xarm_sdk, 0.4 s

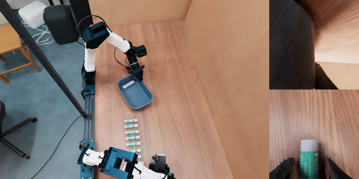R 363 -314 19, 6 57 -82, 99 -12 -1, 39. L 343 207 58, 28 -70 -66, 87 47 -13, 4. Camera 242 -423 1034, 5 50 -87, 99 -10 -1
right.set_servo_cartesian([363.4, -313.6, 18.8, -179.1, -35.2, 82.6])
right.set_gripper_position(380)
left.set_servo_cartesian([342.6, 207.2, 57.9, -169.0, 48.0, 126.4])
left.set_gripper_position(38)

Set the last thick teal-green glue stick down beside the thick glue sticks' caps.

right.set_servo_cartesian([371.0, -315.7, 63.1, -180.3, -34.3, 81.3])
right.set_gripper_position(387)
left.set_servo_cartesian([339.7, 207.0, 54.0, -168.4, 47.1, 126.6])
left.set_gripper_position(0)
